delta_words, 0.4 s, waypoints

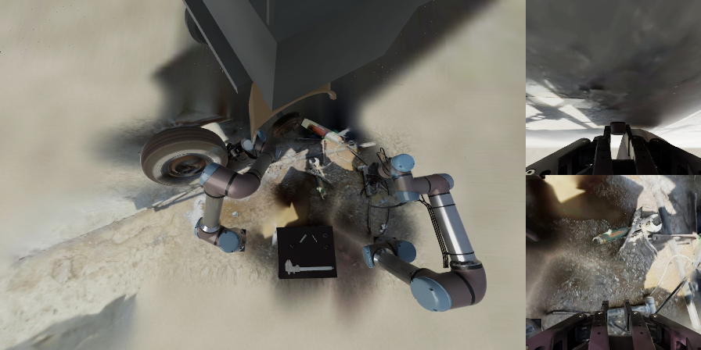R 568 1179 253, -1 100 0, 8 0 100, 24. L -264 1442 459, -83 48 -29, 33 0 -94, 21. Camera 1480, 0 97 23, 100 0 0

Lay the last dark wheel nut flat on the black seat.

R open 1 L right 59 up 42 near 102 cw 1 close 21
